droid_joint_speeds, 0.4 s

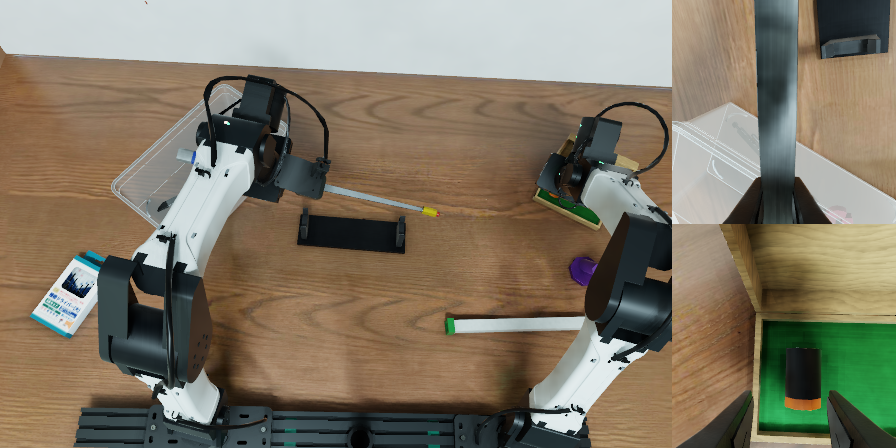R joints -13 119 77 -18 6 11, 475 -381 62, 48 -22 -85, -44 -90 -2, 35. L joints -13 102 85 -54 1 90, 400 164 172, 34 -8 -94, -92 19 -35, 14. Camera -23 57 933, 41 0 -91, 4 -100 2

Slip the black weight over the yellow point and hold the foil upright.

[0.00, 0.00, 0.01, -0.01, 0.00, 0.01, 0.61, 0.00, 0.00, 0.00, 0.00, 0.00, 0.00, 1.00]
